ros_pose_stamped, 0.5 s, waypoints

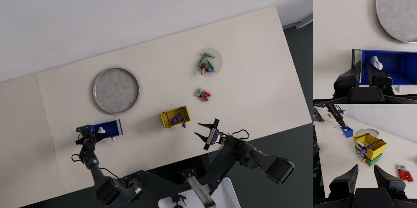R 200 -99 112, 54 68 -50, 79 -62 0, 45. L 335 446 53, 34 -1 -94, -2 -100 1, 16. Camera 339 94 1481, 4 -1 -100, -28 -96 0
right_pose: {position: {x: 0.2004, y: -0.0993, z: 0.1124}, orientation: {x: -0.778, y: -0.378, z: -0.452, w: 0.218}}
right_gripper: {position: 0.0447}
left_pose: {position: {x: 0.3349, y: 0.4465, z: 0.0526}, orientation: {x: 0.985, y: -0.007, z: 0.170, w: 0.004}}
left_gripper: {position: 0.0156}

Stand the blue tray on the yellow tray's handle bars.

right_pose: {position: {x: 0.2003, y: -0.0994, z: 0.1123}, orientation: {x: -0.778, y: -0.379, z: -0.451, w: 0.218}}
right_gripper: {position: 0.0451}
left_pose: {position: {x: 0.3365, y: 0.4450, z: 0.0524}, orientation: {x: 0.985, y: -0.012, z: 0.172, w: 0.000}}
left_gripper: {position: 0.0056}
